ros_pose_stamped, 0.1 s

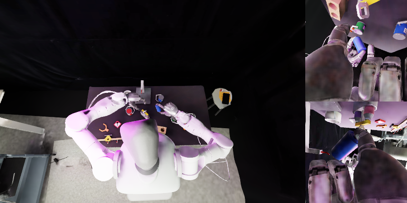R 410 -99 167, 36 64 -68, -68 -32 -66, 56, tips -48 -66 196, -46 -139 201, -24 -81 96, -2 -80 90, 17 -88 80. L 421 51 194, -30 -42 -86, 78 -62 3, 54, tips -48 66 189, -48 138 195, -24 86 93, -4 87 86, 15 92 76. Camera 41 -14 1267, 36 -2 -93, -3 -100 2
right_pose: {position: {x: 0.4095, y: -0.0989, z: 0.1671}, orientation: {x: -0.813, y: 0.424, z: -0.013, w: 0.400}}
right_gripper: {position: 0.0561}
right_thumb: {thumb_x: -0.0478, thumb_y: -0.0657, thumb_z: 0.1962}
right_index: {index_x: -0.0463, index_y: -0.1394, index_z: 0.2011}
right_middle: {middle_x: -0.0236, middle_y: -0.0809, middle_z: 0.0962}
right_ring: {ring_x: -0.0019, ring_y: -0.0803, ring_z: 0.0895}
right_little: {little_x: 0.0170, little_y: -0.0876, little_z: 0.0804}
left_pose: {position: {x: 0.4211, y: 0.0514, z: 0.1940}, orientation: {x: 0.870, y: 0.414, z: -0.236, w: 0.127}}
left_gripper: {position: 0.0544}
left_thumb: {thumb_x: -0.0478, thumb_y: 0.0662, thumb_z: 0.1887}
left_index: {index_x: -0.0481, index_y: 0.1377, index_z: 0.1948}
left_middle: {middle_x: -0.0241, middle_y: 0.0865, middle_z: 0.0932}
left_ring: {ring_x: -0.0045, ring_y: 0.0867, ring_z: 0.0860}
left_little: {little_x: 0.0146, little_y: 0.0918, little_z: 0.0759}

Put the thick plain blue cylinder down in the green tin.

right_pose: {position: {x: 0.3962, y: -0.0625, z: 0.1864}, orientation: {x: -0.787, y: 0.367, z: -0.031, w: 0.494}}
right_gripper: {position: 0.0129}
right_thumb: {thumb_x: -0.0480, thumb_y: -0.0652, thumb_z: 0.1962}
right_index: {index_x: -0.0460, index_y: -0.1388, index_z: 0.2011}
left_pose: {position: {x: 0.4195, y: 0.0453, z: 0.2022}, orientation: {x: 0.801, y: 0.457, z: -0.356, w: 0.148}}
left_gripper: {position: 0.0554}
left_ring: {ring_x: -0.0044, ring_y: 0.0866, ring_z: 0.0861}
